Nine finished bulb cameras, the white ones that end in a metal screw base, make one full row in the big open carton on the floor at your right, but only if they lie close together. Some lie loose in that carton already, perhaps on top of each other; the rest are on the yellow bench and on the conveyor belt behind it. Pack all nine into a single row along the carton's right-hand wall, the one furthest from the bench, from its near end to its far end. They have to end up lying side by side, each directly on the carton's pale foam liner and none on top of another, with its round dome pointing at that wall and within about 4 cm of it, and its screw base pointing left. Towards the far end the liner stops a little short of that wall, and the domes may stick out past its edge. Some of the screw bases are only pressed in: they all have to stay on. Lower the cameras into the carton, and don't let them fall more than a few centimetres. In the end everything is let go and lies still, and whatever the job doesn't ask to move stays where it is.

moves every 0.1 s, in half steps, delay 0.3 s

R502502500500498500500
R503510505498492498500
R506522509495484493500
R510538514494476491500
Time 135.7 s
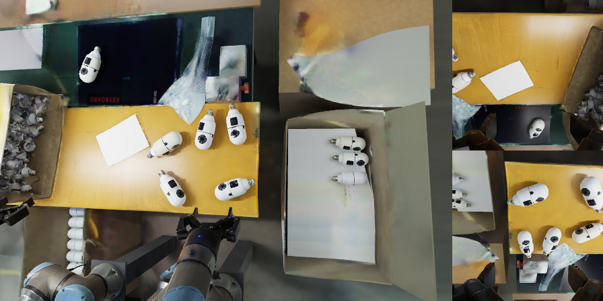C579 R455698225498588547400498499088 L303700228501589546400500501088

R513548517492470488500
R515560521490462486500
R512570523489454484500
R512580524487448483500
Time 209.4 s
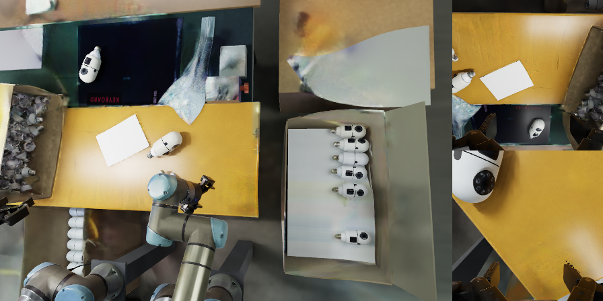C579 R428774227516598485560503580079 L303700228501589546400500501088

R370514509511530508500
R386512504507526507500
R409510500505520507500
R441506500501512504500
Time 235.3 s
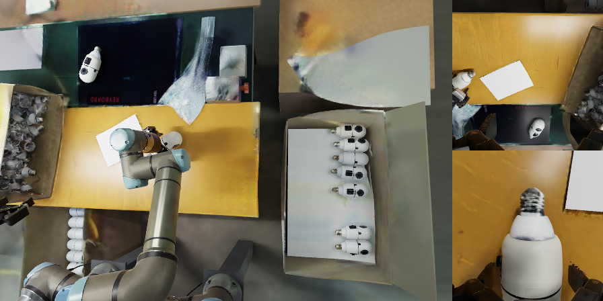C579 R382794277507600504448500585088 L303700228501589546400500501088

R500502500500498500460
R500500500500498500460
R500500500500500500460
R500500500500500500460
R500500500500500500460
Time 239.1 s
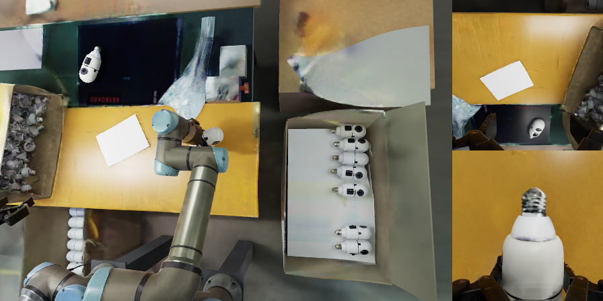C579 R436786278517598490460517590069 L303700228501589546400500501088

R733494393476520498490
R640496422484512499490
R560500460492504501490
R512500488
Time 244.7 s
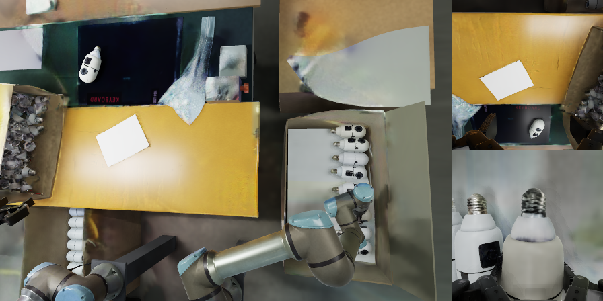C579 R585896195508590458500542591069 L303700228501589546400500501088

hold
hold
hold
hold
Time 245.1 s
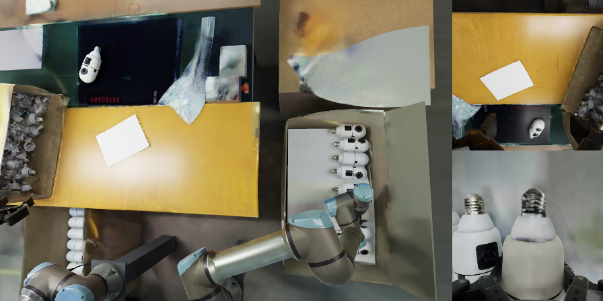C579 R585897195508590458500542591069 L303700228501589546400500501088

R500500500500500502514
R500500500500500502510
R500500500500500500510
R500500500500500500507
hold
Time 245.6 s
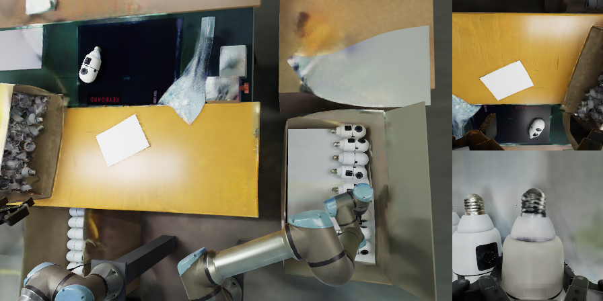C579 R585897194508590458500542591070 L303700228501589546400500501088

hold
hold
hold
hold
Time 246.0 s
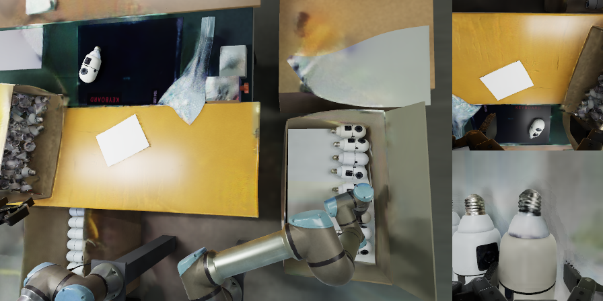C579 R585897194508590457500543590079 L303700228501589546400500501088

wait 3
R500492502
R500484502
R500476502
R502472502
R501480492
R500490480
R499496471
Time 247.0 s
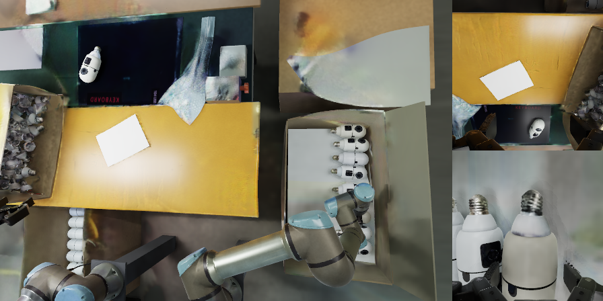C579 R585895195508590458500543590079 L303700228501589546400500501088

R501496470
R501496470
R502496468
R501496470
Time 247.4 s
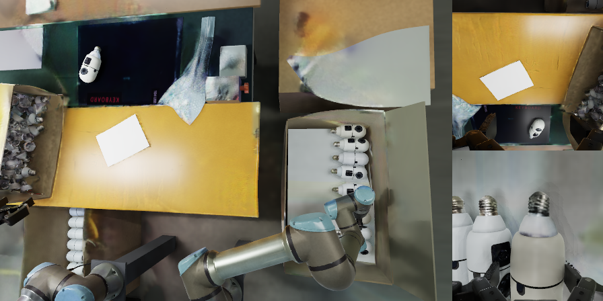C579 R584894191508590458500543591079 L303700228501589546400500501088

R501494470
R501496470
R501496470
R502496480
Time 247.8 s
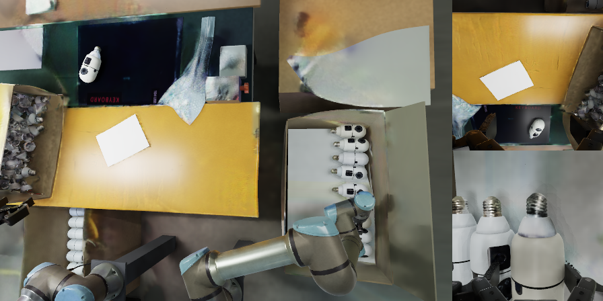C579 R584894186508590458500542591079 L303700228501589546400500501088

R501488496
R503480509
R502474513
R500472510
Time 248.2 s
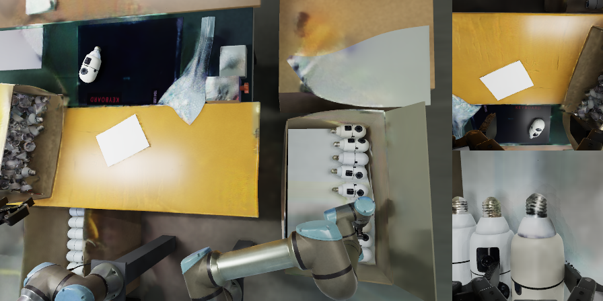C579 R584894181508590458500542591079 L303700228501589546400500501088

R501472508
R501472508
R501474508
R501474508
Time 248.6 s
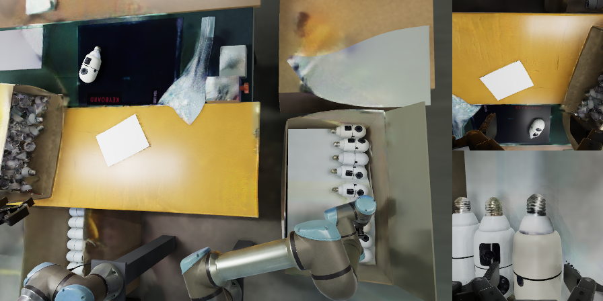C579 R585890183508590458500543591079 L303700228501589546400500501088

R501474506
R501472508
R499480506
R501490504
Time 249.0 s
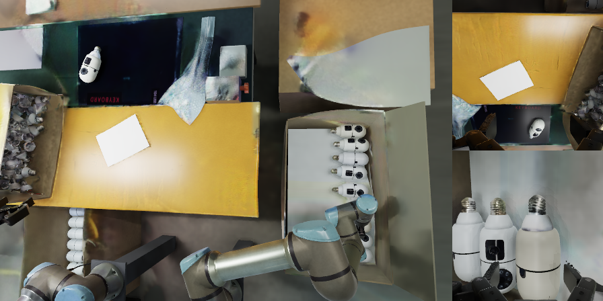C579 R585886184508590458500543590079 L303700228501589546400500501088

hold
hold
hold
hold
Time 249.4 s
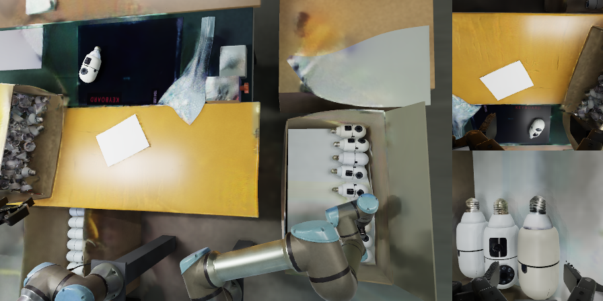C579 R585883185508590458500543590079 L303700228501589546400500501088

L500500502
L501498508500496498500
L503494517499490496500
L505488527499484492500
L508486536497480491500
L508486546498476489500
L510486557496470487500
L509486565497466483500
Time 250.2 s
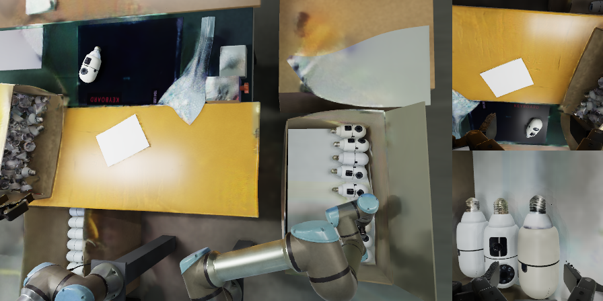C579 R585883185508590458500543590079 L303698231500589546400503495088

L511486573497462483500
L512490581497458481500
L512494592495454481500
L511498599496452479500
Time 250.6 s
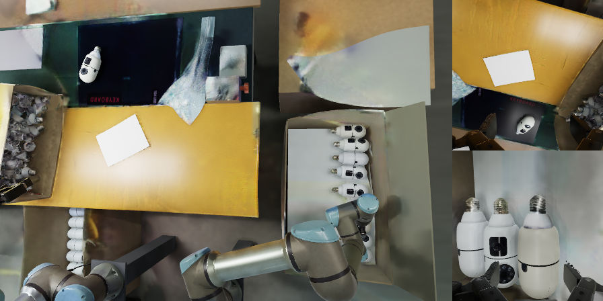C579 R585883185508590458500543590079 L305696242500590544404511476088

L510502605496450479500
L508510611496448479500
L507518617496444477500
L506528623496442477500
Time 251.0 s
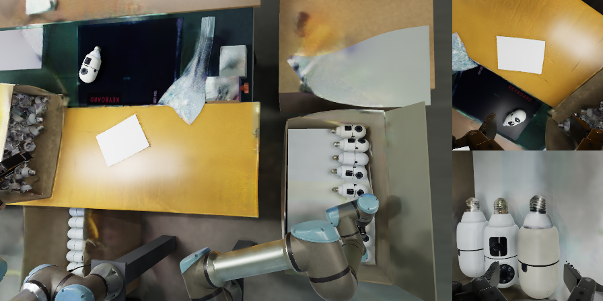C579 R585883185508590458500543590079 L307695258498591541417522449088

L504536627496440477500
L501544628496440477500
L497552630496438477500
L495562629496438477500
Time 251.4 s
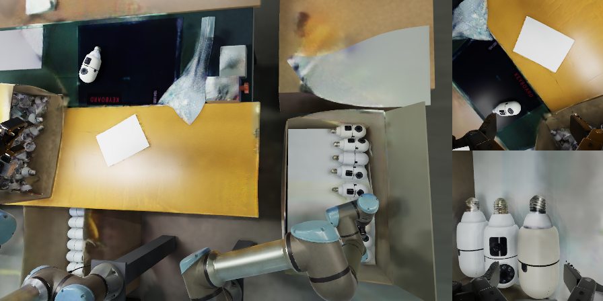C579 R585883185508590458500543590079 L309698280497592538443530423088

L491572628496438477500
L490582624498438479500
L485588619498438479500
L483594615497438481500
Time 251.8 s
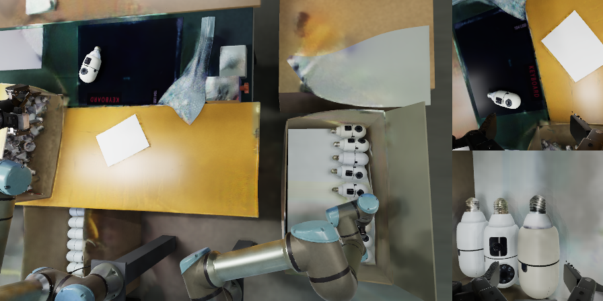C579 R585883185508590458500543590079 L308708303497594534481533408088

L478600610498440479500
L480606602497440481500
L477610595497442481500
L476610587497444483500
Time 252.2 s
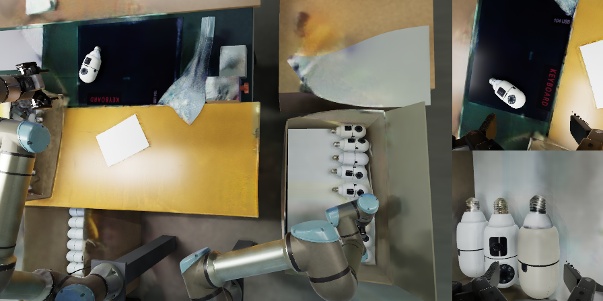C579 R585883185508590458500543590079 L306724325496595531522532408088

L473610581499448486500
L473608570498450487500
L475604562498454487500
L474600554498456487500
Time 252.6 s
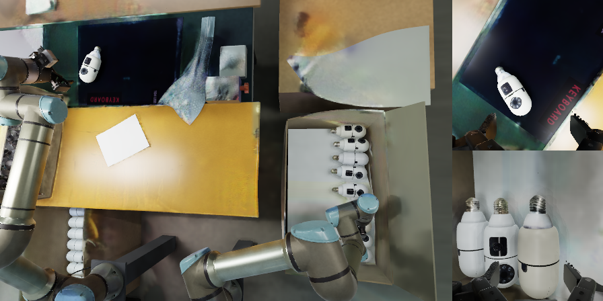C579 R585883185508590458500543590079 L302744342496596528557526422088

L475594546498460487500
L479586539498464489500
L480576533499470492500
L483566525499474494500
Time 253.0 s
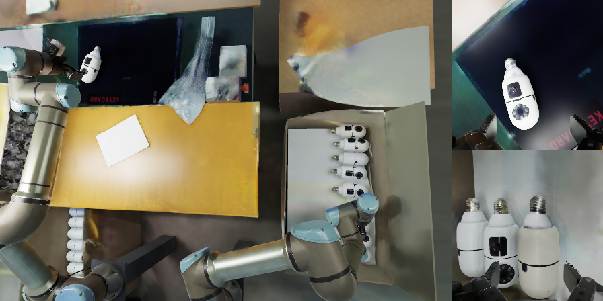C579 R585883185508590458500543590079 L297763353496596526579519442088

L484552520499480496500
L489538514498484498500
L493524507500490498500
L498512502
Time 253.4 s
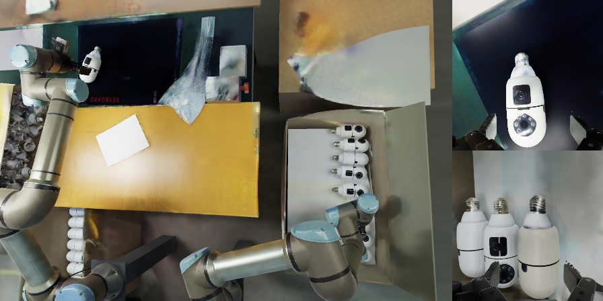C579 R585883185508590458500543590079 L294776359496597525589515458088

L498504500
hold
hold
hold
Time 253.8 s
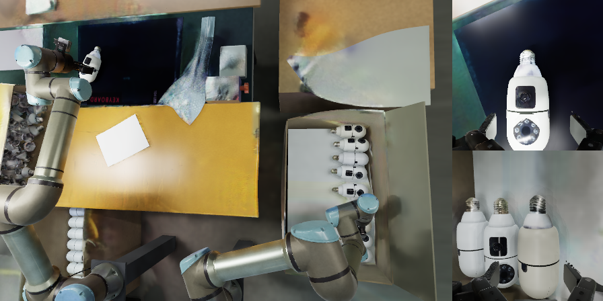C579 R585883185508590458500543590079 L293780360495597524592514463088

L497508504
L495516507
L492526511500498500500
L492532511
L495522507
L497520506
L499522504
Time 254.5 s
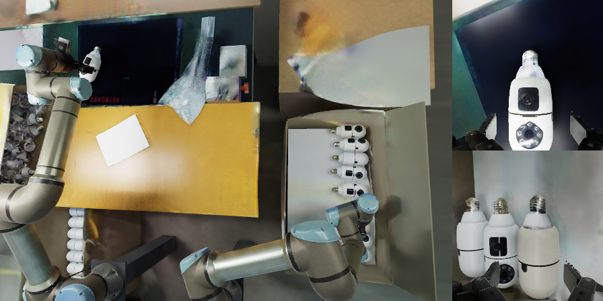C579 R585883185508590458500543590079 L292782361495597525592514463088

L499526504
L499524504
L497522504
L497522504
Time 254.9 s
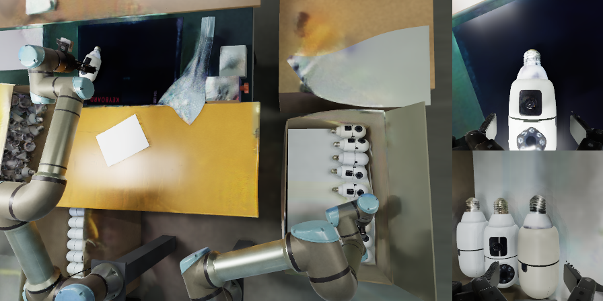C579 R585883185508590458500543590079 L291786362495597524592514464088

L499518504
L499518504
L499518504
L500516502
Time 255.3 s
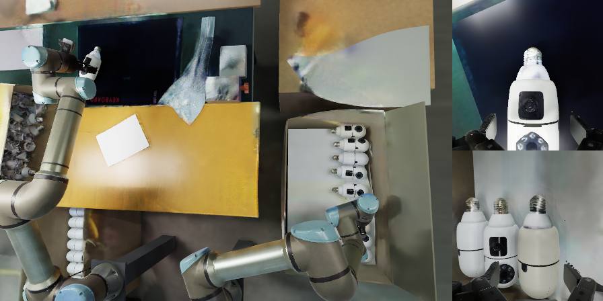C579 R585883185508590458500543590079 L291789363495597524592514464088

L500514502
L500514502
L500516502
L500512502
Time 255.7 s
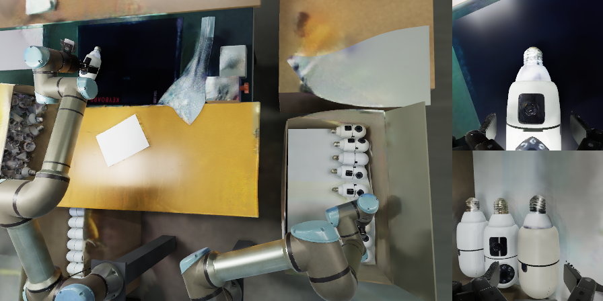C579 R585883185508590458500543590079 L291790364495597525592514464088

L500512502
L498510500
L498512502
L498512500
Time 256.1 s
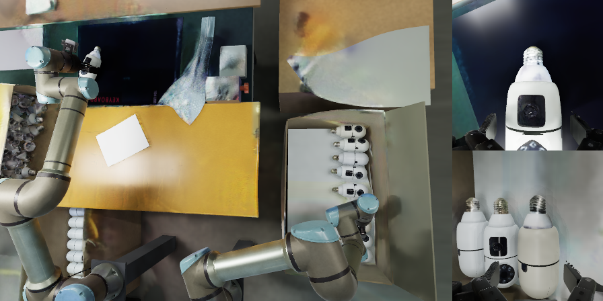C579 R585883185508590458500543590079 L291792364495597524592514464088

L500510502
L500510500
L500512500
L500512500
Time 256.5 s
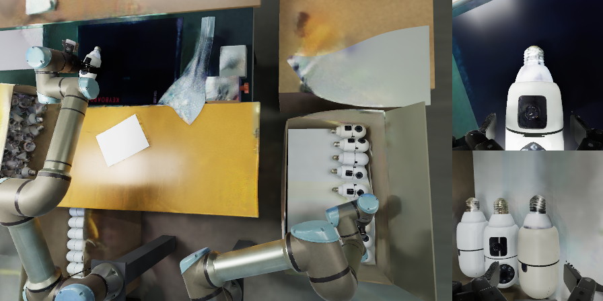C579 R585883185508590458500543590079 L291793364495597525592514464088

L500514500
L500514500
L500512502
L500510500
L500508500
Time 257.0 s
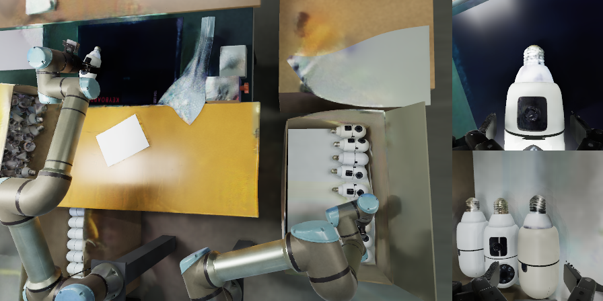C579 R585883185508590458500543590079 L291794365495597525592514464088

L500506498
hold
hold
hold
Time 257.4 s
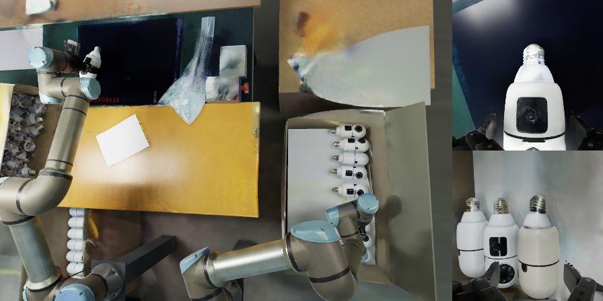C579 R585883185508590458500543590079 L291795365495597524592514464088

hold
L500502500500500500460
L500502500500500500460
L500502500500500500460
L500502500500500500460
L500502500500500500460
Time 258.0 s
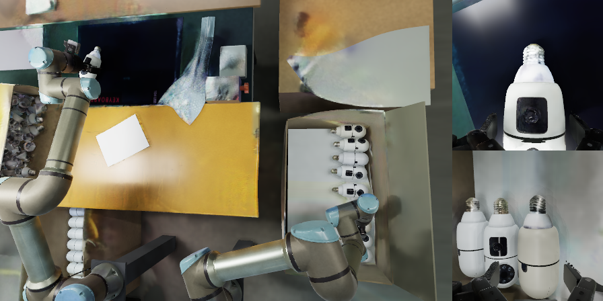C579 R585883185508590458500543590079 L291795365495597524592514464078

L500502500500500500460
L500502500500500500460
hold
hold
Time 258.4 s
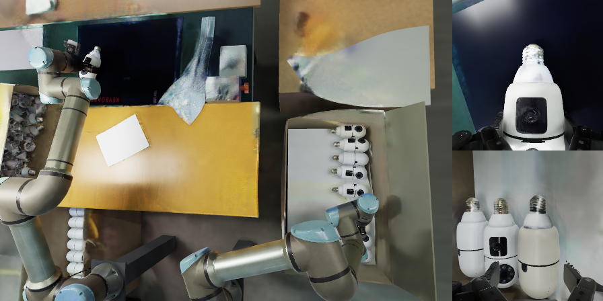C579 R585883185508590458500543590079 L291795365495597525592514464069

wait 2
L500490498
L500478498
L498468498
L500458502
L499456504
L499456504
L500468502
